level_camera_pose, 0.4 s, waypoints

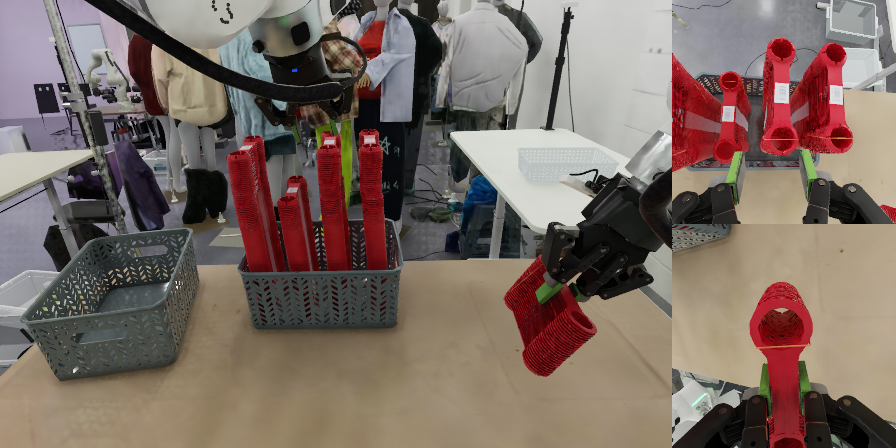R 265 321 430, -46 88 13, 87 47 -11, 18. L -39 135 635, 11 82 56, 99 -12 -1, 48. Camera 507, -2 42 91, 100 5 0
R566580357454588513587547489018 L490534409511582556599488499048

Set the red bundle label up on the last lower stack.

R541567358423558526558581490001 L482544392539586532590457506048
